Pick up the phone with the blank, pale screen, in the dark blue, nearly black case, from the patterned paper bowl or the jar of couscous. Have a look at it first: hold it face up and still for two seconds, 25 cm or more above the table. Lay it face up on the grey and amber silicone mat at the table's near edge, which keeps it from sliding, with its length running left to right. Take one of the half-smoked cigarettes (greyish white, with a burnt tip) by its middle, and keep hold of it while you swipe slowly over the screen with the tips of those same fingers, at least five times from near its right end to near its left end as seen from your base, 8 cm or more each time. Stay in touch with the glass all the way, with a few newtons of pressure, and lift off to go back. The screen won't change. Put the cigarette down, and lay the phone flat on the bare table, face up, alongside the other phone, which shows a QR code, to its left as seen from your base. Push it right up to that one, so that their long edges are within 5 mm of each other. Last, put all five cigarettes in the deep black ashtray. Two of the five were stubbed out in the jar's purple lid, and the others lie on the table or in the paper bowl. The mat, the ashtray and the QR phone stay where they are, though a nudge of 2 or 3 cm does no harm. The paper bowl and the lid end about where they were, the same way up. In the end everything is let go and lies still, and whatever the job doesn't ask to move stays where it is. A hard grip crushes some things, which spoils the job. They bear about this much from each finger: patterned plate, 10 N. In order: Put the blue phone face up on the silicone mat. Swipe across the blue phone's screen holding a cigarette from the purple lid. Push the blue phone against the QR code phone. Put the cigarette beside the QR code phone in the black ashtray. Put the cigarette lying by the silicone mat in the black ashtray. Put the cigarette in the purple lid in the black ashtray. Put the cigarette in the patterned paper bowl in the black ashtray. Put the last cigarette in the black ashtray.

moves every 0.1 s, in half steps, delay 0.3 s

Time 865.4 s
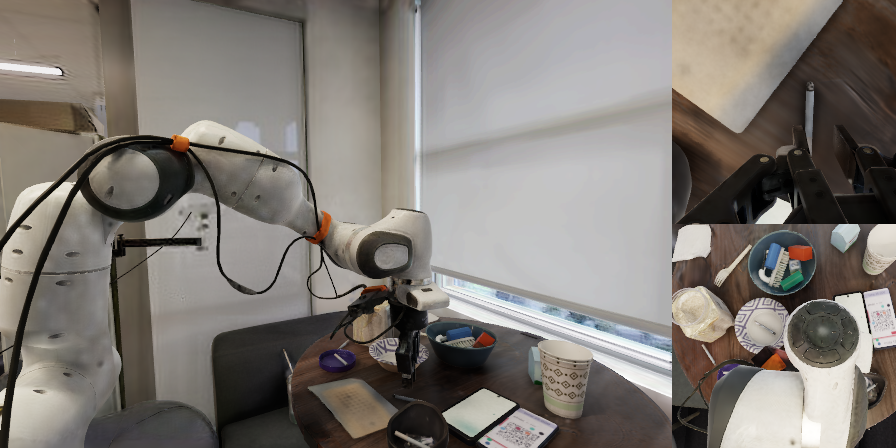C504 R535594414500600500539500592026e430492366

hold
hold
R499514498500498500506
R499530498499496503506
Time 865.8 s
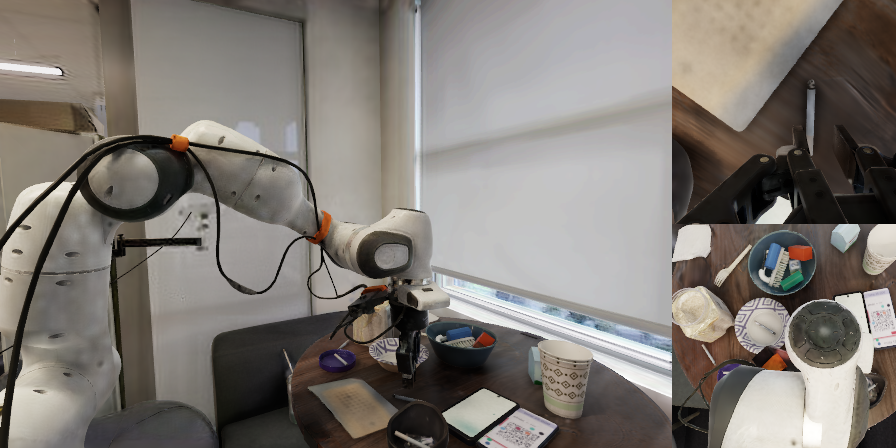C504 R535594414500600500540500592026e430492366

R499542496499496503506
R499554498
R502552499
R507548502
R509534503503496495500
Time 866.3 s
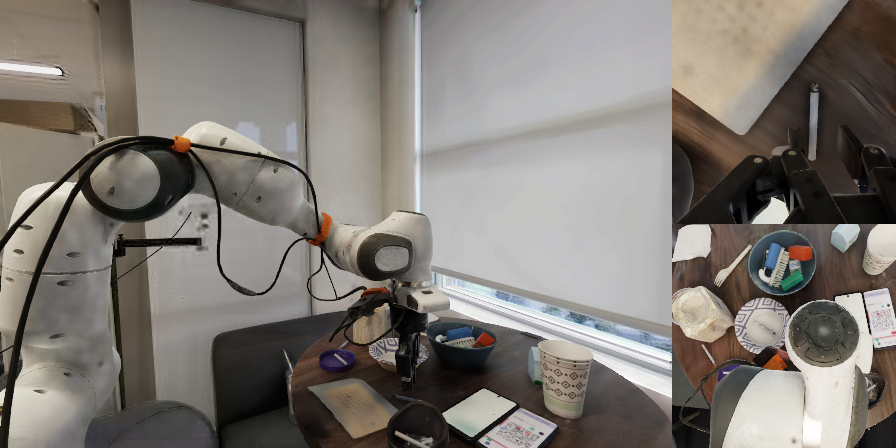C504 R534597413498600499539502592032e431493367

R512524505503496495500
R512518505502496493500
R512514505502498493500
R509514503503498495500
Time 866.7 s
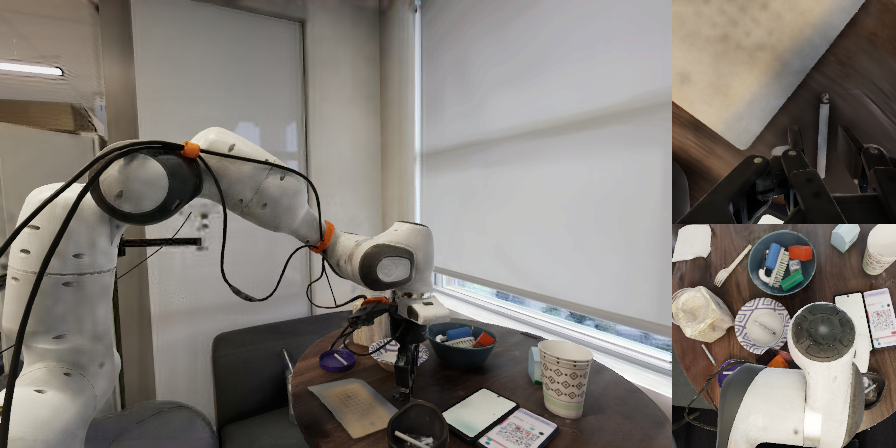C504 R534601413497600498539503592032e433493367

R509514503503498495500
R507514502
R505510503
R503506501
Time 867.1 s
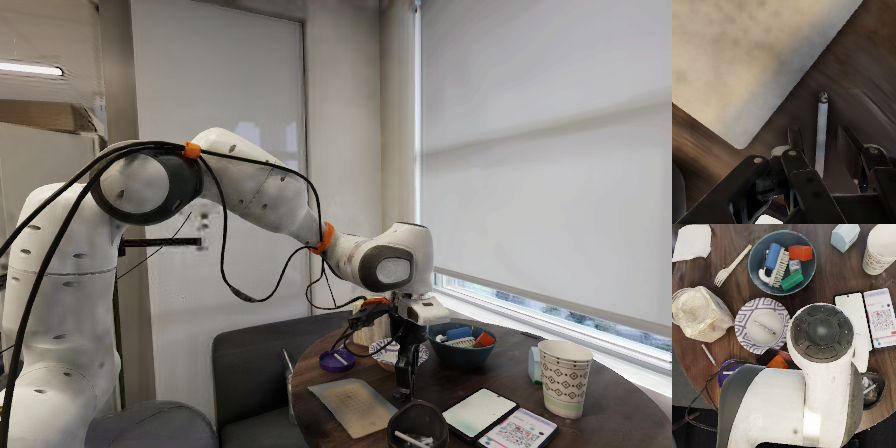C504 R534601413498600499539502592032e433493367

hold
hold
hold
R500500500500498500468
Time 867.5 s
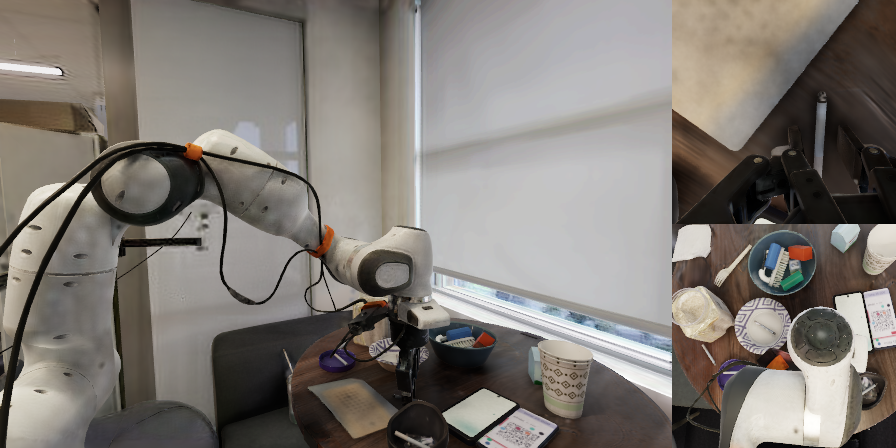C504 R535603413499600499539501592032e433493367

R500500500500500500468
R499500498500500500471
R497502497501500502481
R497502497501500502491
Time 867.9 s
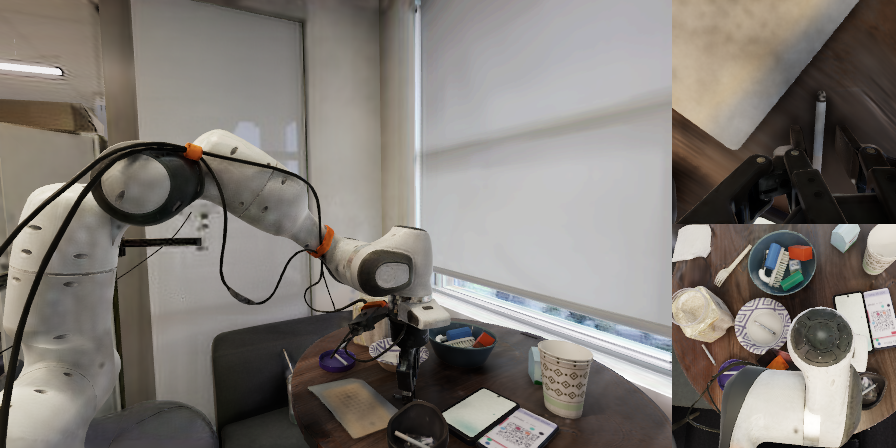C504 R535602414500600499538501593018e433493367

R497502497501500502495
R497502497501500502495
R497502499501500502495
R497502499
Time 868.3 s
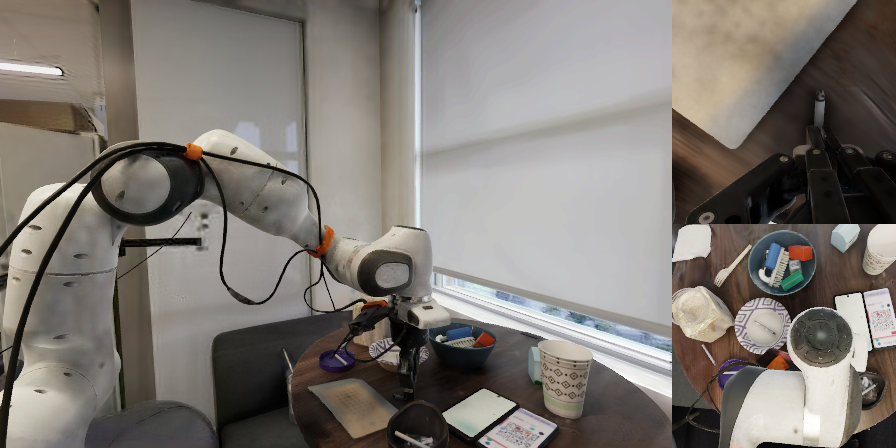C504 R535603414500600500537500593005e433493367

R497502499
R497502499
R497502499
R497500499
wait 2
R497502499
R497484499
R497466497
R494424475500504500494
R495382456
R491358417501510497494
R483350386501516496494
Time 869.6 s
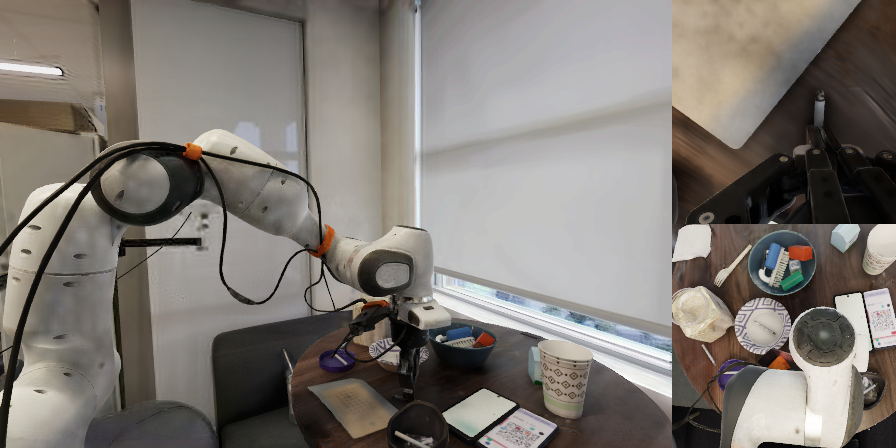C504 R535602412498600499538501592005e431493366

R477384358501518496494
R471420346503518495494
R471482379503514497494
R472530417501508497494
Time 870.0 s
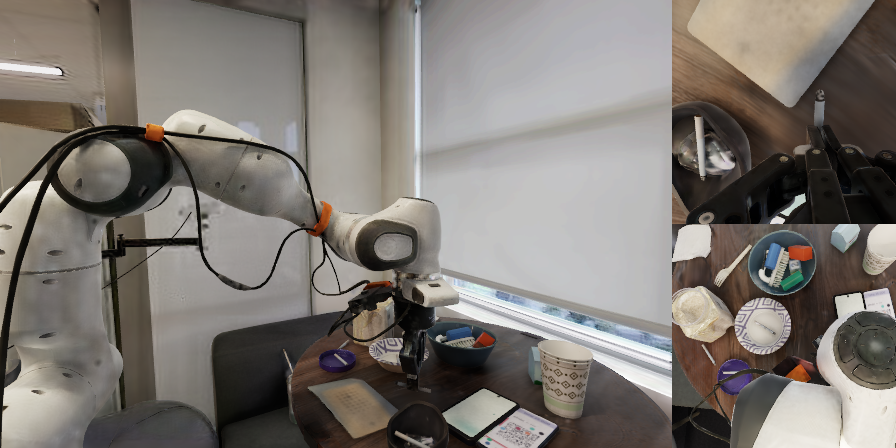C504 R534584396498600499544502590005e424490362

R481556466
R495564497
R507548510501500491494
R514532510501500491494
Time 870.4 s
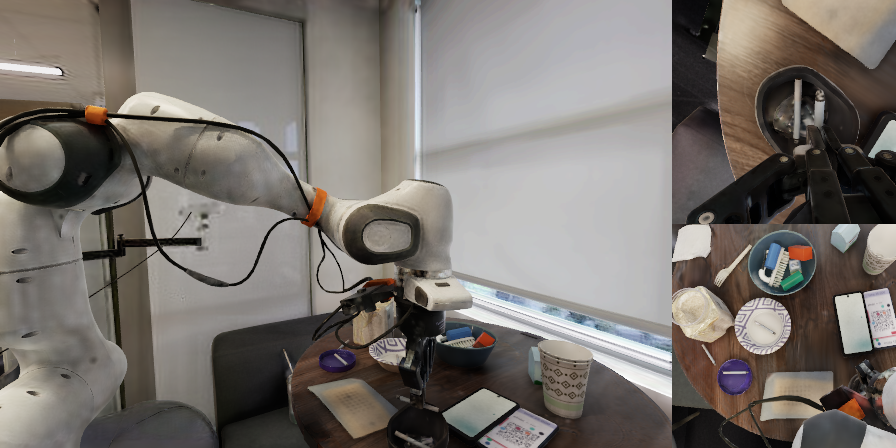C504 R530586377496600499550502587005e418488359

R518510511501500491494
R518496511501500491494
R518490511501500491494
R518488511501500491494
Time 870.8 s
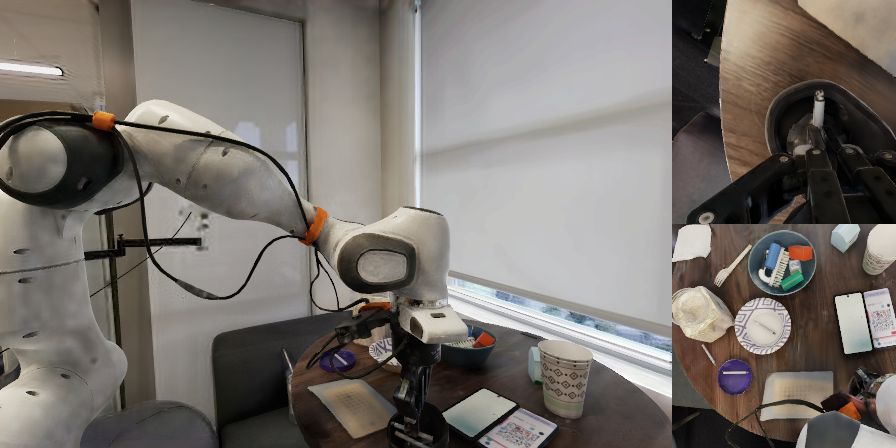C504 R528594377496600499550503587005e419488359

R518488511501500491494
R518488511501500491494
R514490510500500494494
R509492510
R505492509
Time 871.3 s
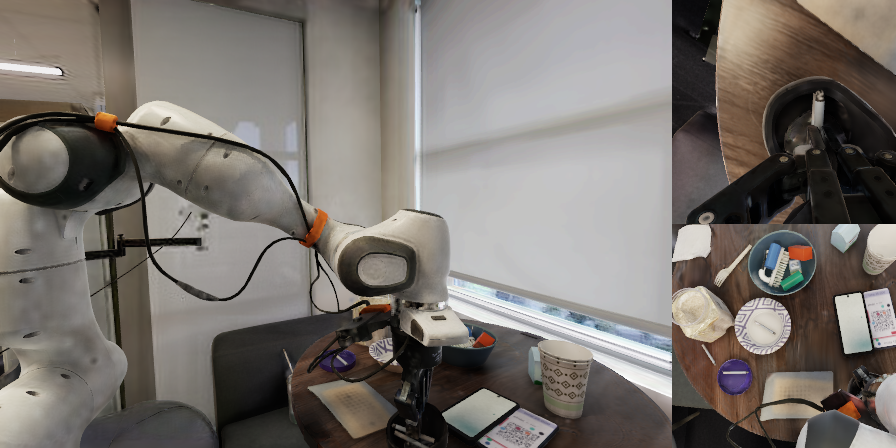C504 R530594377498600500550501587005e419488359

R502494506
R501494504
R501494502
R500496500
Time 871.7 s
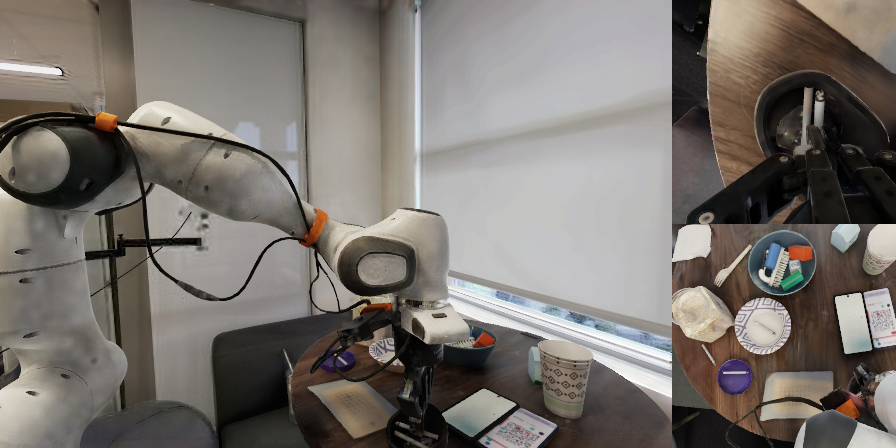C504 R531593378499600500549500587006e419488359

hold
hold
hold
hold
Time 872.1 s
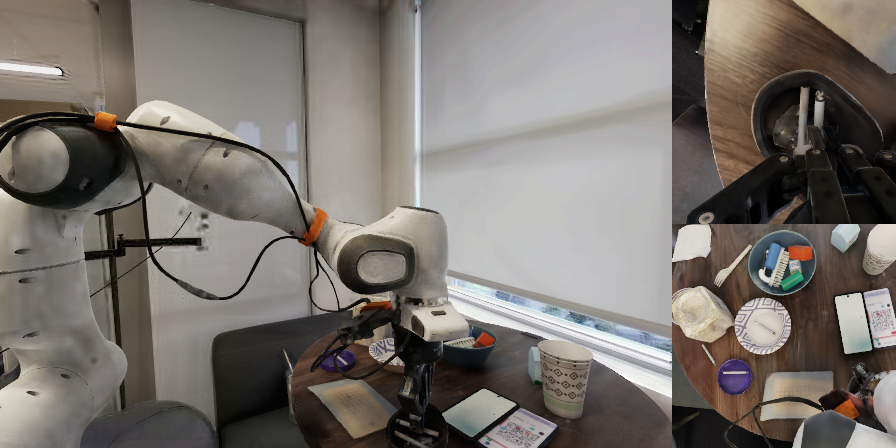C504 R531593379500600500549500587006e419488359

R497500499500500500514
R497500499500500500512
R497500499500500500512
hold
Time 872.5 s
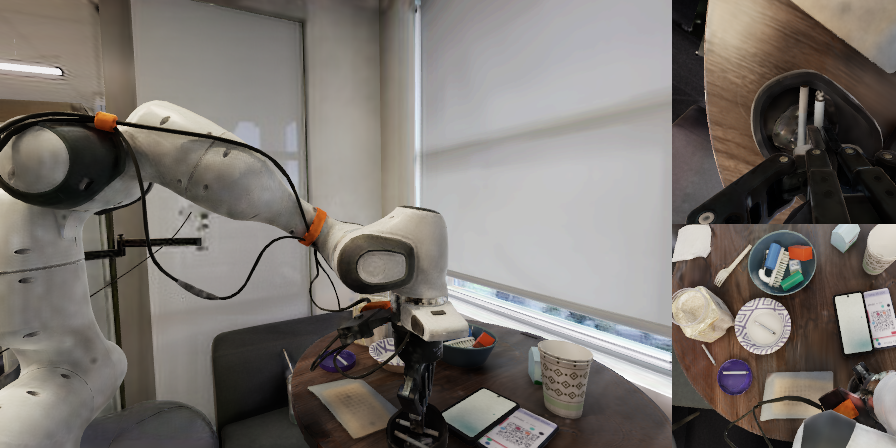C504 R531592379500600500550500587006e419488359

R497484499
R497468499
R497424499
R496386499
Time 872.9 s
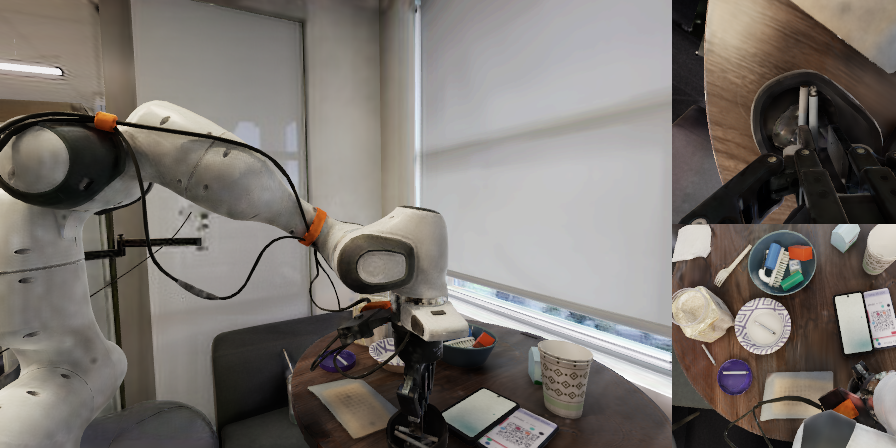C504 R531592379500600500550500587018e418488359

R486356523
R477342547
R458392595501510502508
R445446632501518504508
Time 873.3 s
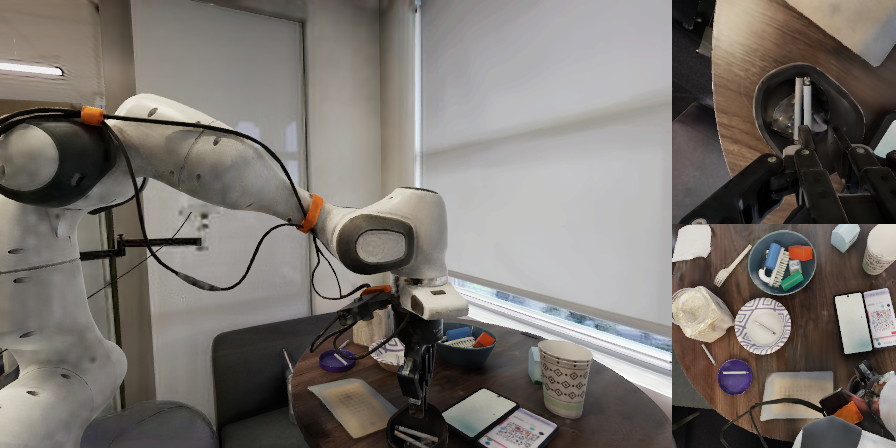C504 R531580379501600500550500587018e415487359

R435508654499526504506
R432548659500530506500
R431566655500534506500
R438574651501536504500
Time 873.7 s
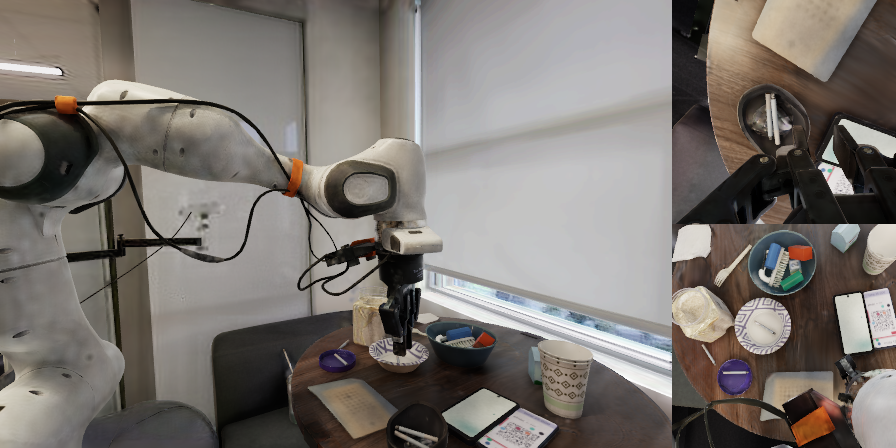C504 R526565393502600500555499584026e409487359

R444574651503538501500
R447574655504540499500
R448572656504538499500
R446572657504538501500
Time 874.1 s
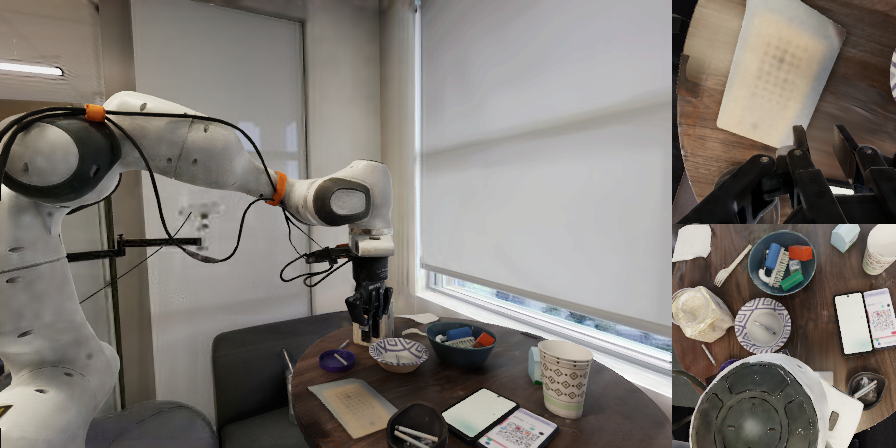C504 R513573420500600498569502572026e410487363

R453576645503534501500
R461578631503530501500
R485574588502522499500
R505568551502514499500
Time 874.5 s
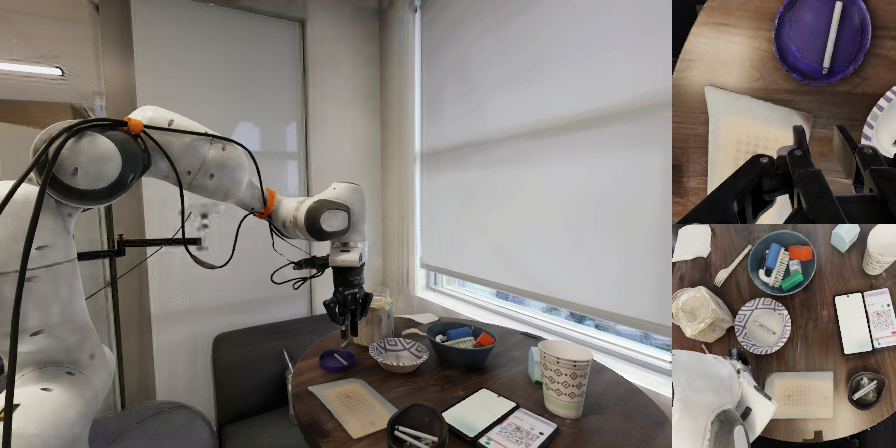C504 R502582444500600499582501558026e413488368

R519546521502508499500
R521528508
R520514504
R518508503
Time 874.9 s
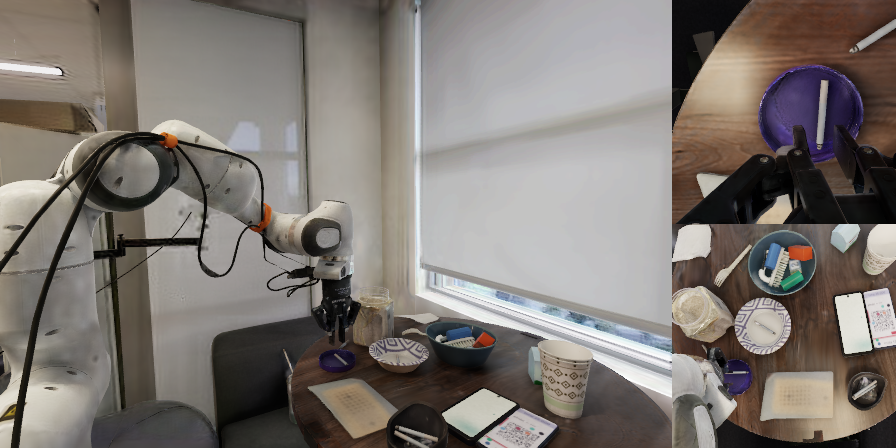C504 R498591454499600500587501550026e418489371

R518506503
R515506502
R511506501
R507504502
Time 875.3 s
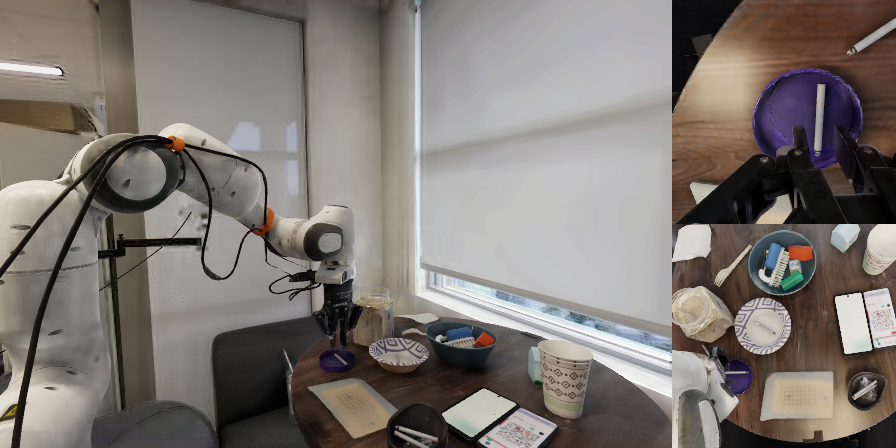C504 R499592455499600500587501549026e420490372

R504502501
hold
hold
hold
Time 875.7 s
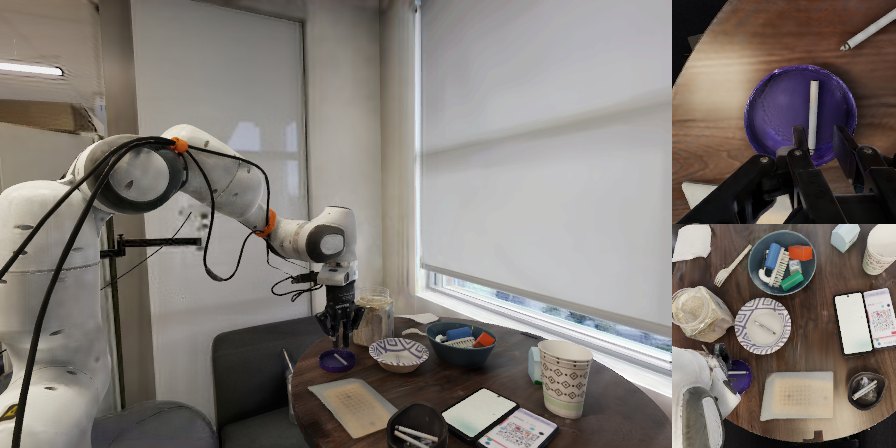C504 R501593455499600500587500549026e420490372

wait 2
R497514499
R497530499
R497542499
R496552499
R495548497
R493540498
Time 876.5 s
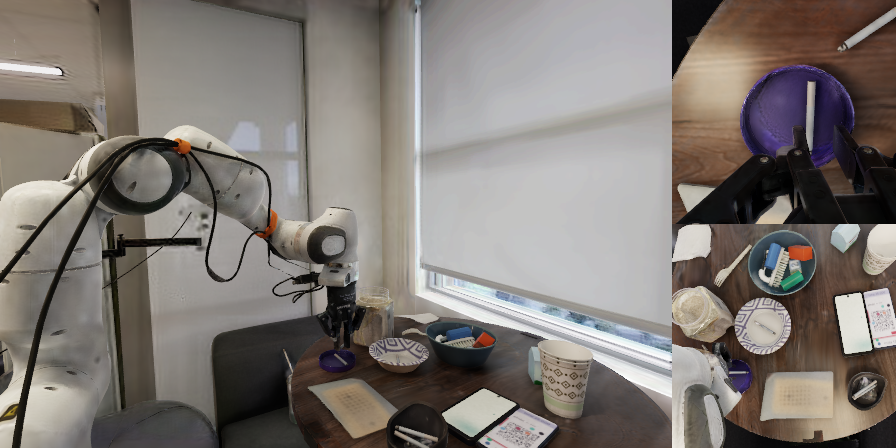C504 R501595455499600500587500549026e422491373

R492524496
R492514496
R492506496
R492504496
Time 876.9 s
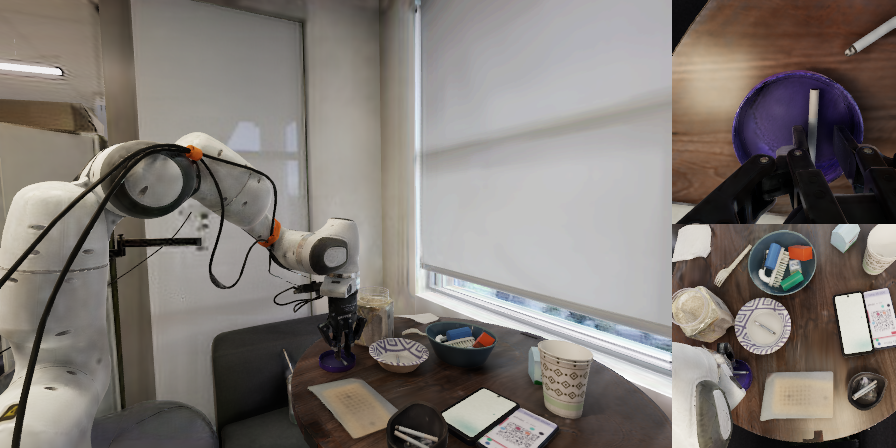C504 R501601455499600500587501550026e424491374

R492504496
R492504494
R492504494
R492502496
R494498495
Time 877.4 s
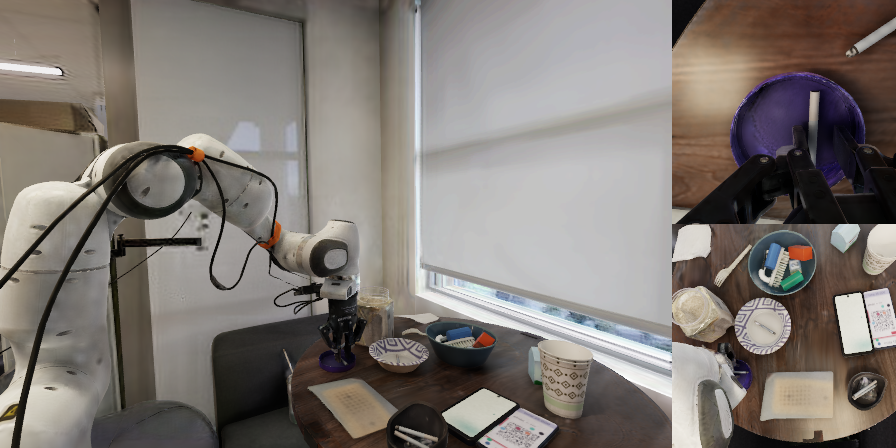C504 R501602455499600500587501549026e424492374

R494498495
R495498497
R497498497
hold
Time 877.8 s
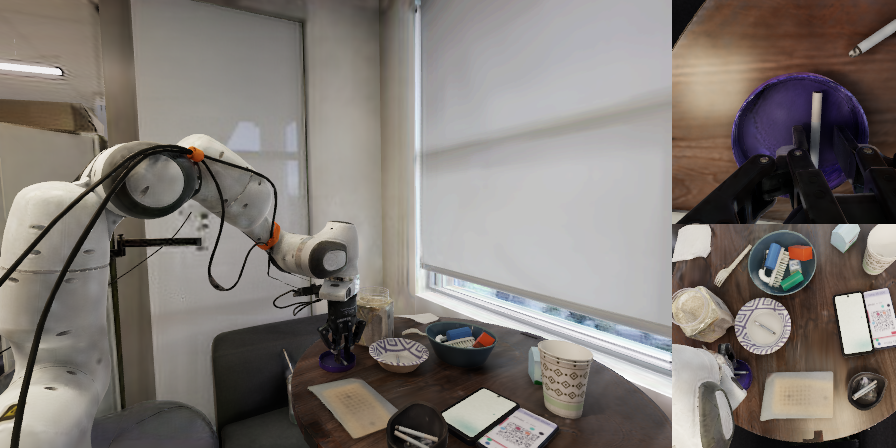C504 R501602455499600500587500549026e424491374

hold
hold
hold
hold
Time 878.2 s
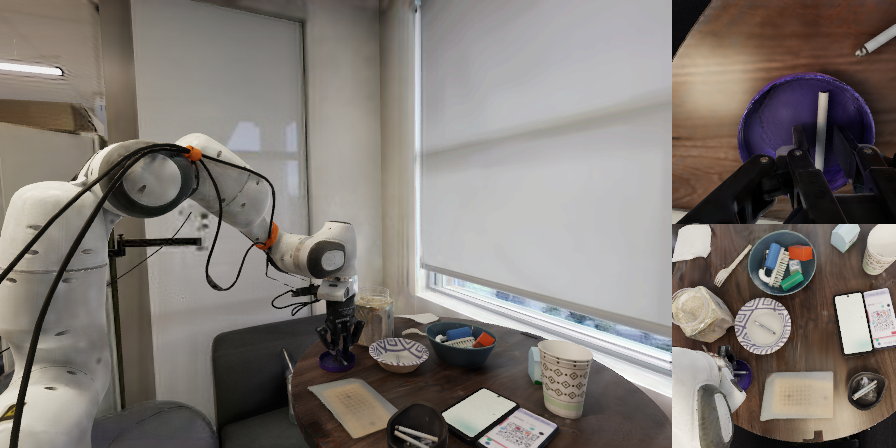C504 R500602455499600500587500549026e423491373

R503500501500500500474
R501500502500500500474
R501500502500500500477
R501500502500500500488
R501500502500500500495
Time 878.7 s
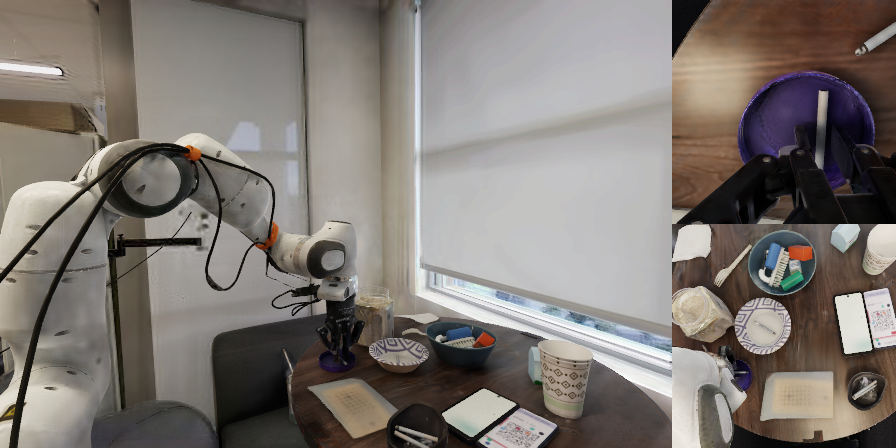C504 R500602454500600500587500549012e423491373

R501500502500500500495
R501500502500500500495
hold
hold
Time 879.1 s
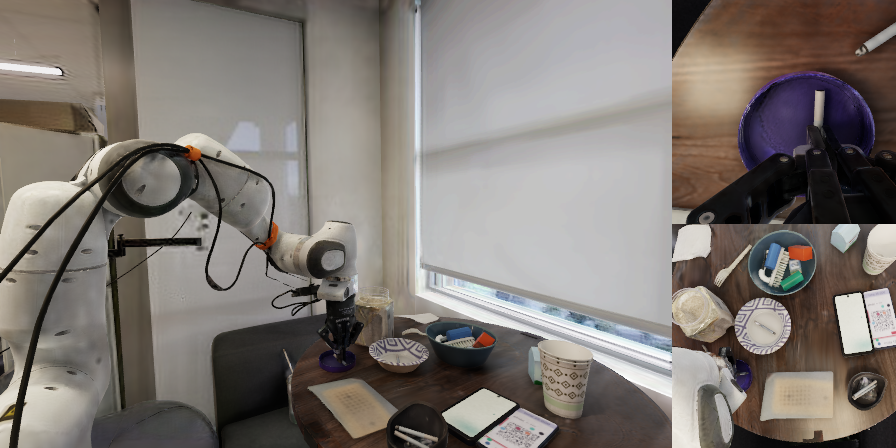C504 R500602455500600500587500549005e423491373

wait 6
R503484501
R503470501
R505426494
R502388485
R509368443497494503495
R516364409497490505495
R526404368500478506495
R535444343500470508495
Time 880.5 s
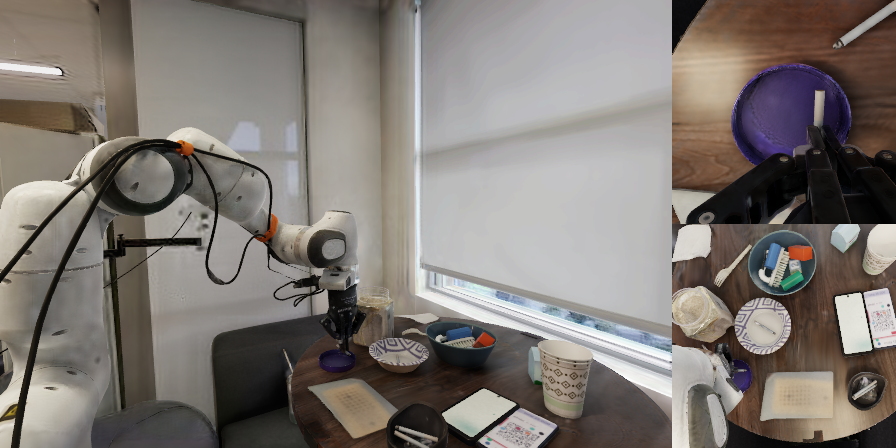C504 R503590454503600500587498548005e420490371

R537484327500464508495
R533508324501460510495
R530518325501456510495
R529518330500454508495
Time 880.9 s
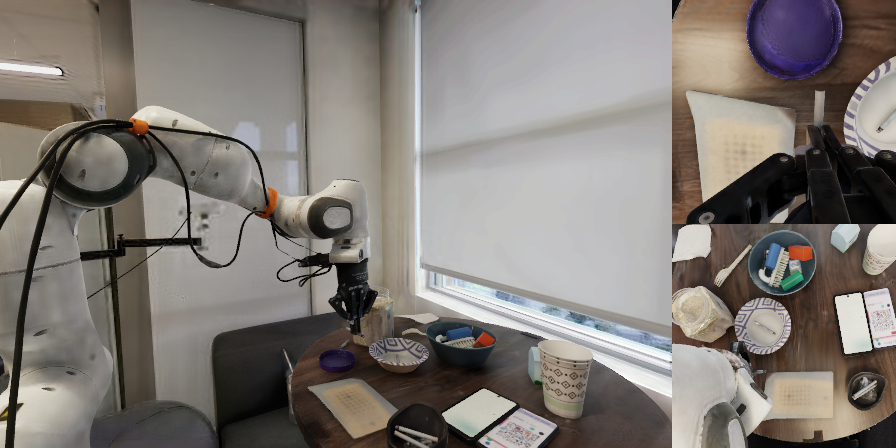C504 R511577437504600499583497556005e413488366

R530514334502454508495
R531512336504454505495
R534510339504458505495
R534512341503460503495
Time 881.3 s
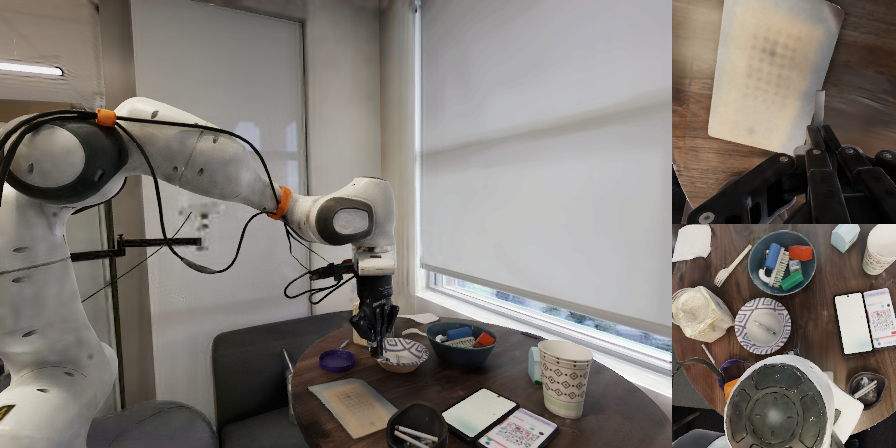C504 R520579406502600498569500572005e411487361

R527530377501468502495
R518550411501476502495
R511566455501484502495
R507574481501488502495
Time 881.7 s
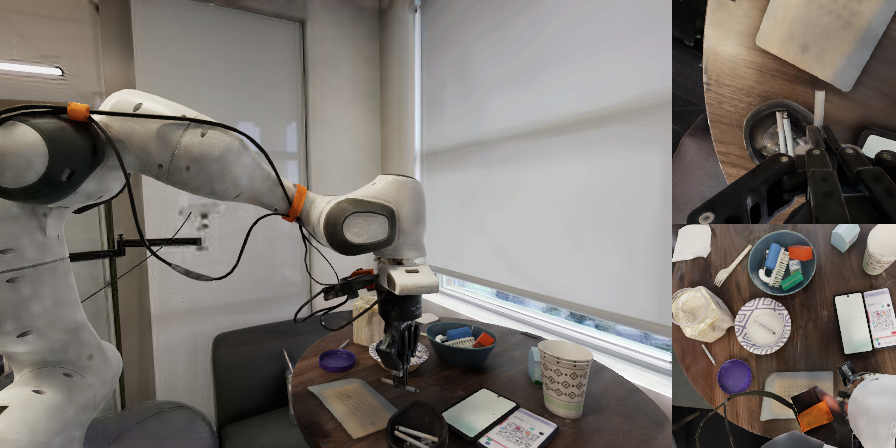C504 R526580384501600500558500582005e411487358

R504564492501490502495
R503550495501492502495
R503530495500492500495
R502518493500492500495
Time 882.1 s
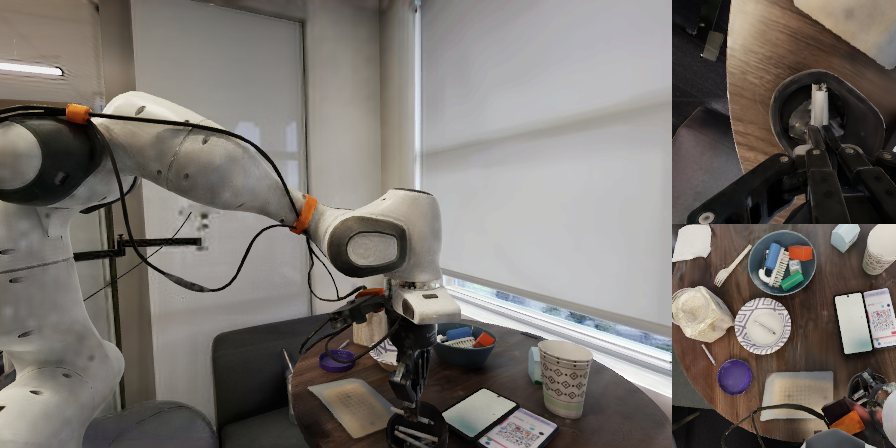C504 R528588376500600500553500585005e414487358

R500510494500494500495
R500508494500494500495
R498508494500494500495
R498508494500494500495
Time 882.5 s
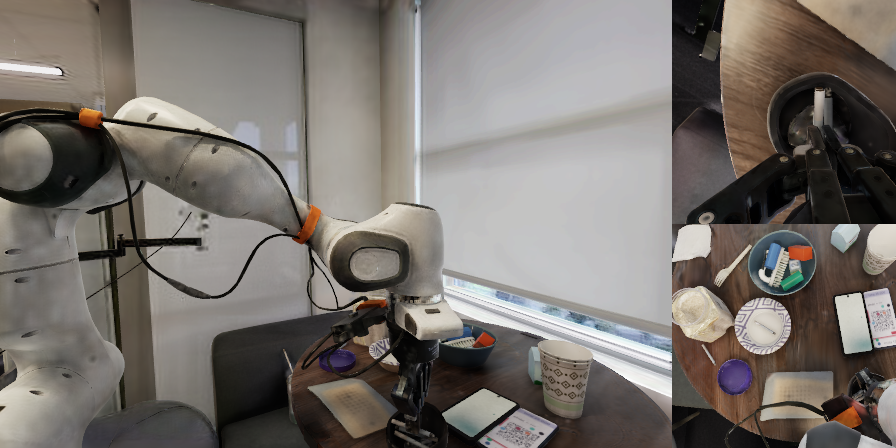C504 R529591376500600500552500585005e416488358

R498508494
R499506496
R499504498
hold
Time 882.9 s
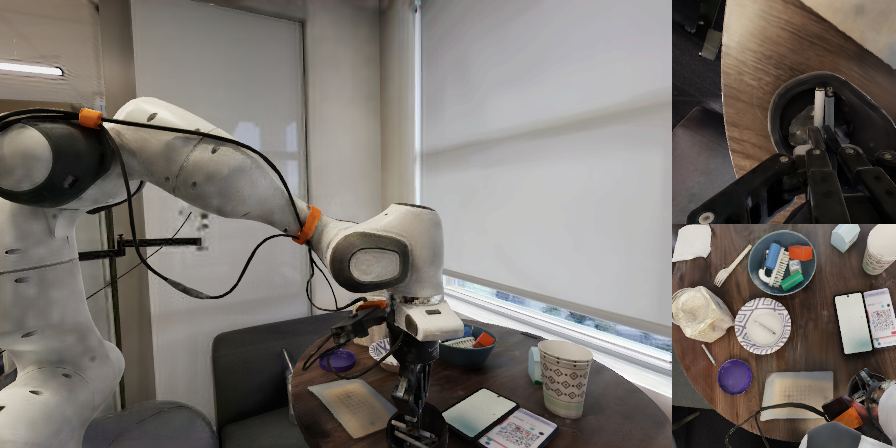C504 R529592376500600500551500586005e416488358

hold
hold
hold
hold
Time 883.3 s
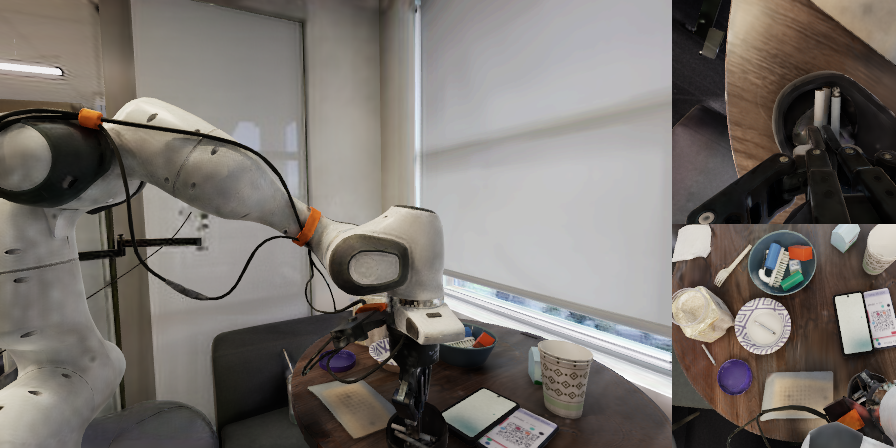C504 R529592375500600500550500587005e416488358

hold
R500500500500500500514
R501500502500500500513
R501500502500500500512
hold
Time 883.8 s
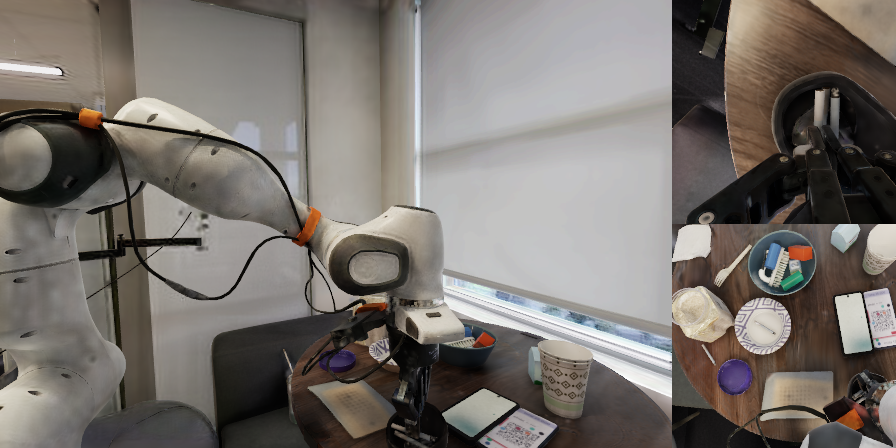C504 R529592375500600500550500587006e416488358

R500484500
R500466500
R501420510
R500378519
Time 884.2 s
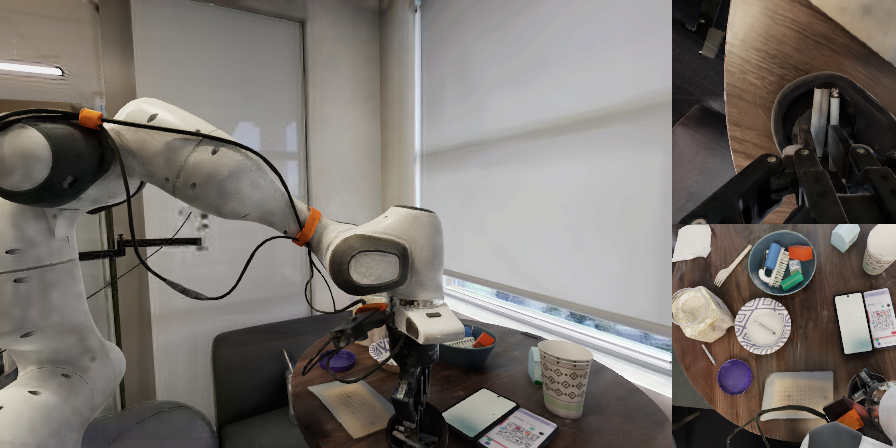C504 R529592375500600500550500587018e416488358

R500380567499472504500
R501402611499442504500
R501450644499414504514
R504488656498400507514
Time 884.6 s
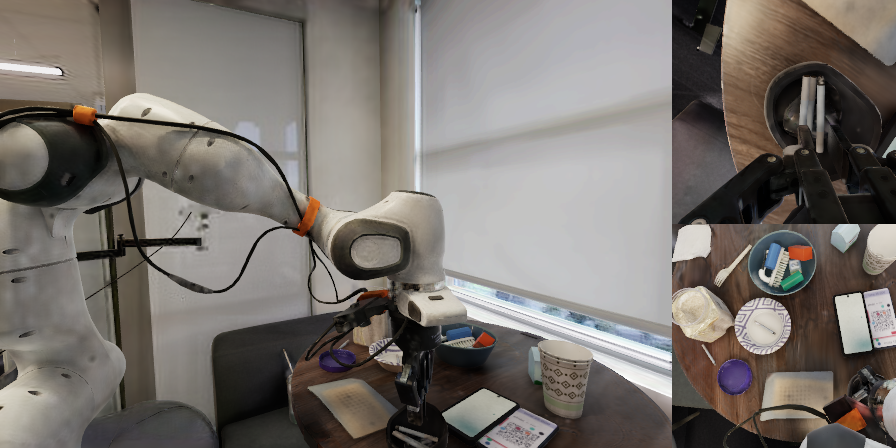C504 R531581378502600500547499588018e415487358

R509512650497392509511
R514520640497388509500
R518518633496386508500
R521514628496386508500
